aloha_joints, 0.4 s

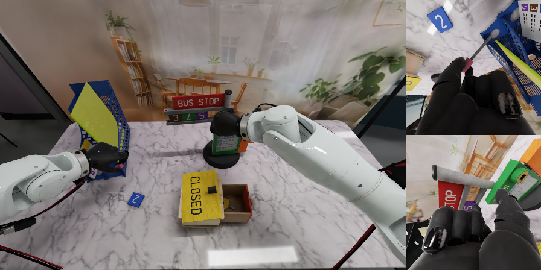R joints -46 -47 39 -101 -125 -35 -12, 568 -92 271, 64 -9 -77, -25 -97 -9, 53, tips 4 -103 205, 11 -172 203, -3 -121 122, 12 -123 89, 27 -118 103. L joints 48 -9 -21 -109 26 1 -7, 445 288 157, 3 -37 -93, 100 2 3, 12, tips -6 127 212, -15 148 196, -22 118 121, -8 119 114, 8 117 107. Camera 90 -12 704, 68 0 -73, 0 -100 0
[0.843, -0.159, -0.360, -1.895, 0.462, 0.025, -0.120, 0.13, -0.006, 0.127, 0.212, -0.015, 0.148, 0.196, -0.022, 0.118, 0.121, -0.008, 0.119, 0.114, 0.008, 0.117, 0.107, -0.794, -0.820, 0.676, -1.754, -2.184, -0.608, -0.202, 0.58, 0.004, -0.103, 0.205, 0.011, -0.172, 0.203, -0.003, -0.121, 0.122, 0.012, -0.123, 0.089, 0.027, -0.118, 0.103]

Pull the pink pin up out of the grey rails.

[0.889, -0.167, -0.295, -1.905, 0.651, 0.123, -0.167, 0.00, -0.006, 0.128, 0.212, -0.015, 0.148, 0.196, -0.022, 0.118, 0.121, -0.008, 0.119, 0.114, 0.008, 0.117, 0.107, -0.793, -0.819, 0.673, -1.751, -2.183, -0.609, -0.205, 0.62, 0.005, -0.104, 0.205, 0.011, -0.172, 0.203, -0.003, -0.121, 0.122, 0.012, -0.123, 0.089, 0.027, -0.118, 0.103]
